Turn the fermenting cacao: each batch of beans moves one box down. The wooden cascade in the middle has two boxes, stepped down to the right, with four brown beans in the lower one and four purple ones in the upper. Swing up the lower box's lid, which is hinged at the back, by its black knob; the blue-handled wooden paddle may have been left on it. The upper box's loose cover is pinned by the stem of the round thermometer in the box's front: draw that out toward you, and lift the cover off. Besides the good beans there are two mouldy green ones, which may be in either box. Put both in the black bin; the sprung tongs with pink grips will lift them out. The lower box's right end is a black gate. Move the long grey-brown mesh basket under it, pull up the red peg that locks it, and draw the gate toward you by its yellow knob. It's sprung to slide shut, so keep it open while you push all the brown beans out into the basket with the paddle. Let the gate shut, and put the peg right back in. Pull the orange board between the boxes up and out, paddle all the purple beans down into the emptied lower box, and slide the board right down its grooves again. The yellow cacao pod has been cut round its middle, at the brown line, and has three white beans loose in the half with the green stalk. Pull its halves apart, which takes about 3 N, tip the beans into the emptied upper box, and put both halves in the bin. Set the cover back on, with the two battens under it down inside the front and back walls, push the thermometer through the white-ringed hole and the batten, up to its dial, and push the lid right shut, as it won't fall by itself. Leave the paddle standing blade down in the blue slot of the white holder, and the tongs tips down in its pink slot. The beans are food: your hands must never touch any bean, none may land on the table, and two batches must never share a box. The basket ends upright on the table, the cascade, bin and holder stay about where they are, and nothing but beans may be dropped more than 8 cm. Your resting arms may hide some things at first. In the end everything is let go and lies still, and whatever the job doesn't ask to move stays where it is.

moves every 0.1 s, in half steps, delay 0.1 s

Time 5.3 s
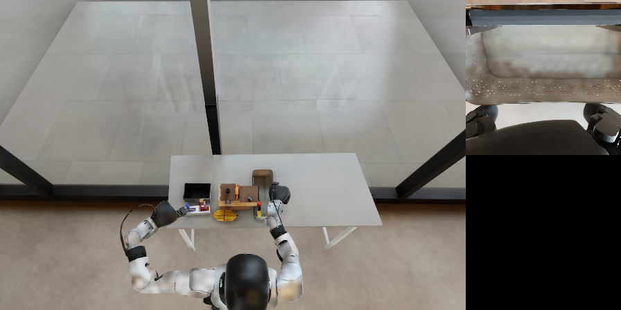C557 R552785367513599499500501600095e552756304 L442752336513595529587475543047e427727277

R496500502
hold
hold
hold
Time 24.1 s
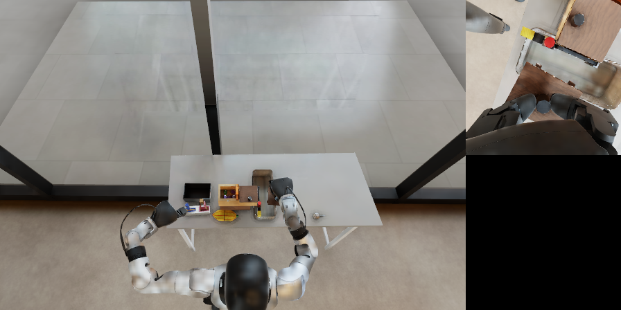C557 R548754360493600503461495592015e570748302 L442752336513595529587475543046e427727277

R614568485504506504490
R602588486504506504490
R596598489504506502490
R586606488502506502490
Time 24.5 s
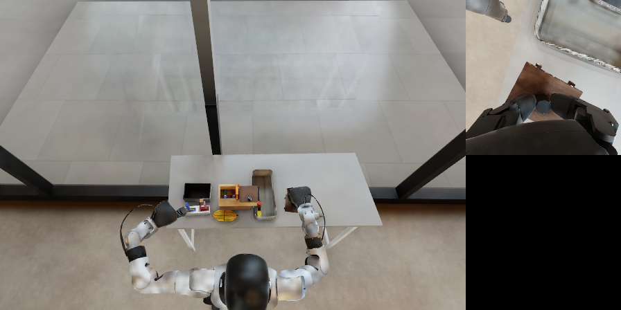C557 R567768357492600504465494593015e577750290 L442752336513595529587475543046e427727277

R584608488500506502490
R559592490
R535580489
R515546493
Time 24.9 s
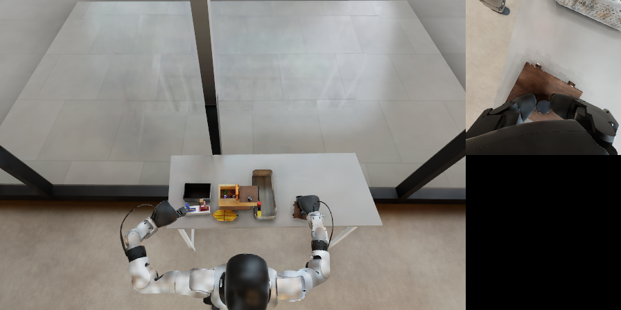C557 R579785356491600505467493594015e577752287 L442752336513595529587475543046e427727277

R509520495
R507504495
R507504495
R507504495
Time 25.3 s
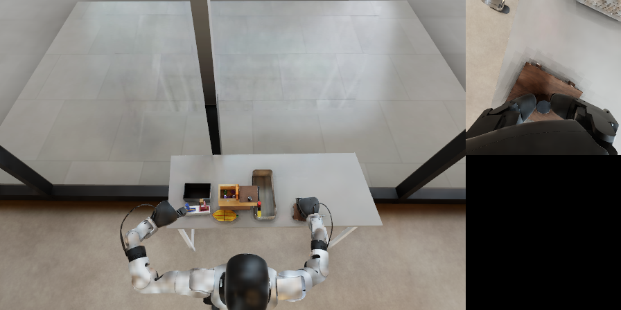C557 R579789356491600505466493594015e577752288 L442752336513595529587475543046e427727277

R507504495
R507504495
R507504495
R505504494
R504504496
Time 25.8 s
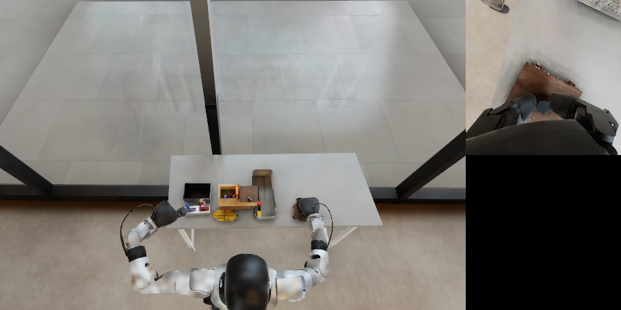C557 R579789356491599505467492594015e577752288 L442752336513595529587475543046e427727277

R502504496
R502504496
R502504496
R502502498
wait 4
R500502498500500500520
R500502500500500500520
R500502500500500500517
R497494506504498498511
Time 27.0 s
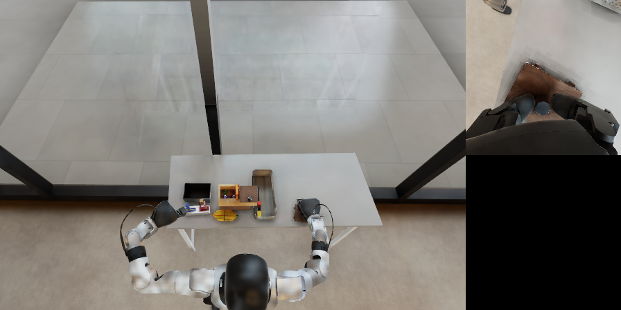C557 R580790355491600503468494594020e577752287 L442752336513595529587475543046e427727277

R496494504504498500509
R496496504502498500508
R498496504502500500508
R498496502502500500507
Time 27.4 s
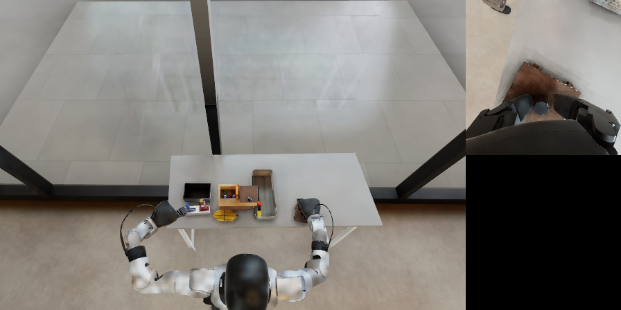C557 R580790355491600504468493594024e577752287 L442752336513595529587475543046e427727277

R498478502502500500506
R498462502502500500506
R498448504502500500506
R500442504504500502506
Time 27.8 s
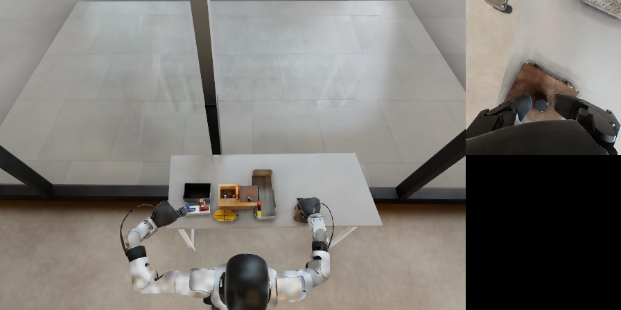C557 R580786355492600503467494594025e577752287 L442752336513595529587475543046e427727277

R451430507503500506505
R400418512503500512500
R368406517504498517500
R364404517503498514500
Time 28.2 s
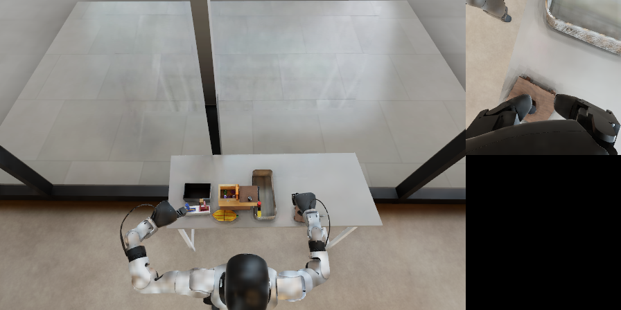C557 R569775356488599503466493594025e576752288 L442752336513595529587475543046e427727277

R366408515503498512500
R366412511501500512500
R362430511501500512500
R358446512501500512500
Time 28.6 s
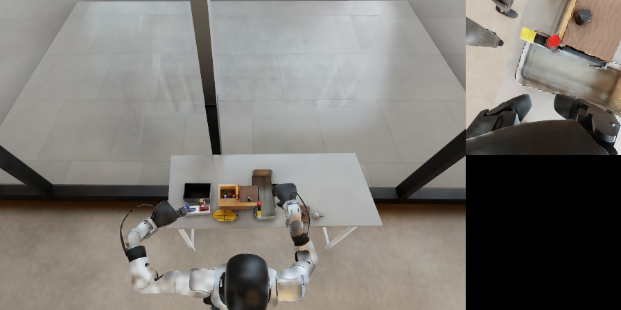C557 R544758359479598504465488593025e567753298 L442752336513595529587475543046e427727277

R364506513501500512500
R372554514501502510500
R423552511
R469522507
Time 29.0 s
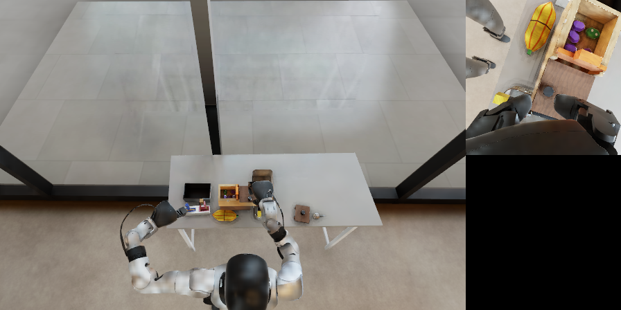C557 R520759361469595503465486593025e553754305 L442752336513595529587475543046e427727277

R497500506
R494496501
R494496501
R494496501
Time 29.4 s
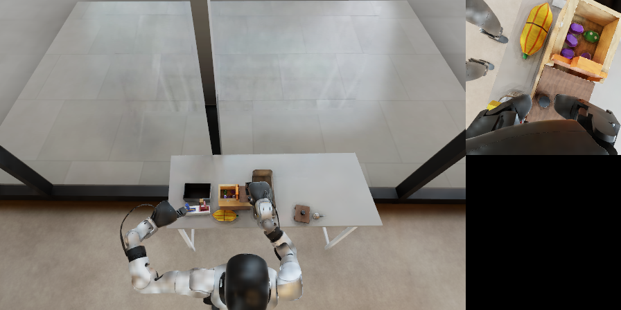C557 R518761362470595504467486593025e550755305 L442752336513595529587475543046e427727277

R496496502
R496496500
R496496500
hold
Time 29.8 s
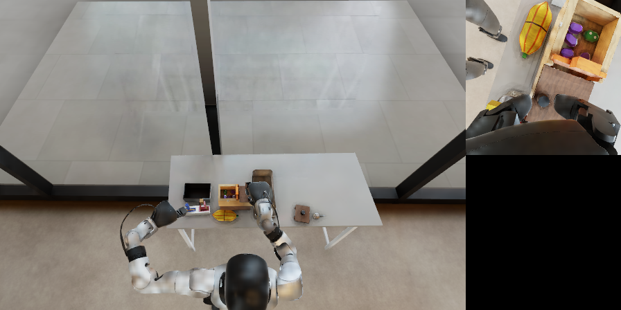C557 R518761362471596505466485593025e550755305 L442752336513595529587475543046e427727277

hold
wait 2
R500512500
R500522500
R502532500
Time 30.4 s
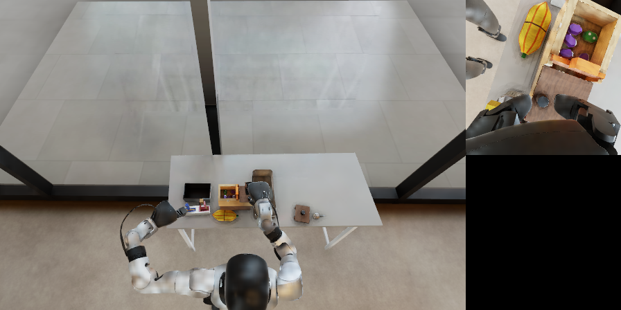C557 R518761362471596506466484593025e550755305 L442752336513595529587475543046e427727277

R500536500
R500526500
R500514498
R500508498498498502479
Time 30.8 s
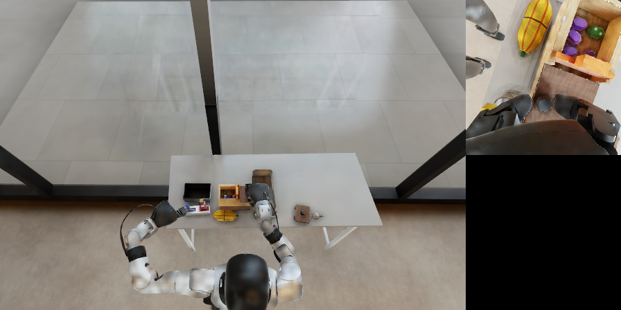C557 R518765362471596506467484593025e550757303 L442752336513595529587475543046e427727277

R500506498498498502479
R498506498498498502486
R500506498498500502495
R500504498498500500495
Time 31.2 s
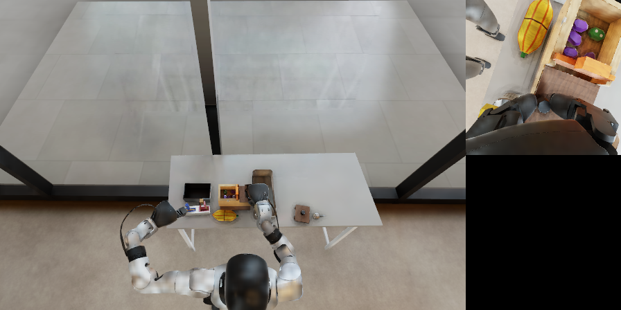C557 R518766362471595506466484593014e550757303 L442752336513595529587475543046e427727277

R502504498498500500495
R502488502482500500490
R499472506466500501490
R499460514456500500490
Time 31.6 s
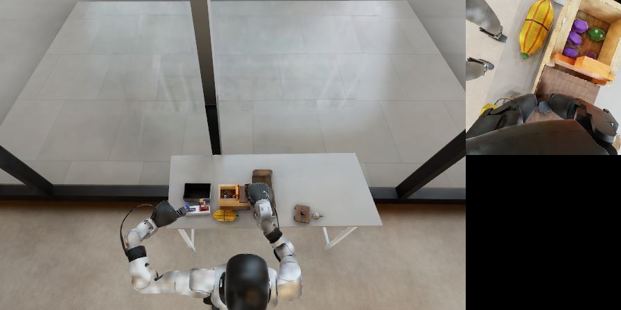C557 R518765362471596500466490593014e549755305 L442752336513595529587475543046e427727277

R498456520458500500490
R497454526460500502490
R499454532464500502490
R499464528480500502490
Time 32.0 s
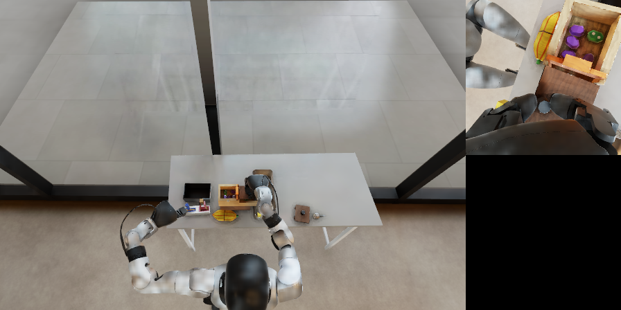C557 R518759364471591471466519592014e546743314 L442752336513595529587475543046e427727277

R500476520
R499482514508502501540
R499484512510502501540
R501486510508502499540
